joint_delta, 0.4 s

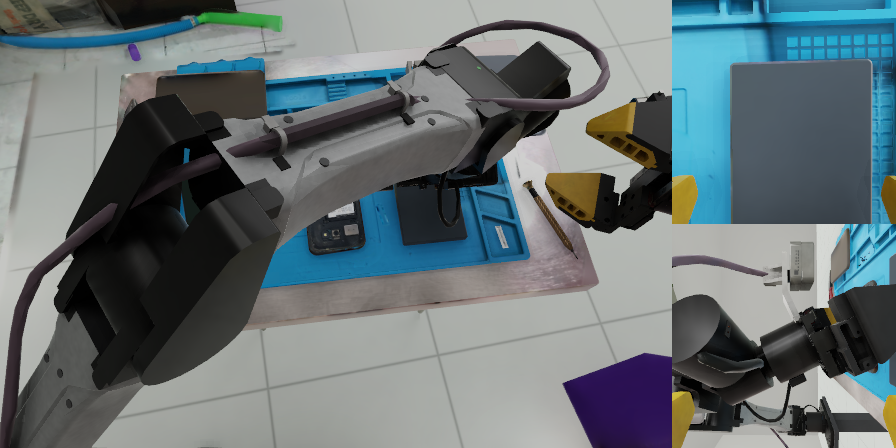R joints -11 109 28 74 -82 85, 324 -202 140, 32 95 0, -2 0 -100, 93. L joints -52 140 118 -55 -21 -56, 372 -63 39, 42 6 -91, 12 -99 -1, 89. Camera 66 31 556, 40 2 -92, 3 -100 -1

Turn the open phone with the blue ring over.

R500500500500500500501 L499522506518500494499
